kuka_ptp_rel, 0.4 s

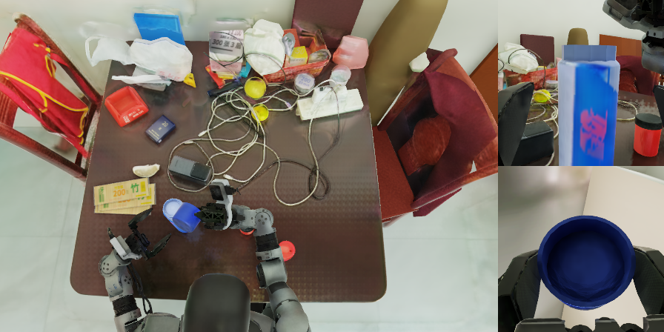R joints -66 9 -7 29 85 72 48, 248 102 317, -14 66 74, 17 75 -64, 56. L joints -2 30 30 -3 -50 -1 -73, 249 206 171, 62 -71 34, -75 -66 -1, 80. Camera 76 -40 1108, 35 2 -94, 6 -100 0

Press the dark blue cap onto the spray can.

R: PTP_REL {A1 -0.24, A2 -0.42, A3 0.31, A4 0.36, A5 0.55, A6 0.08, A7 -0.17}
R: GRIP(14.8)
L: GRIP(81.4)
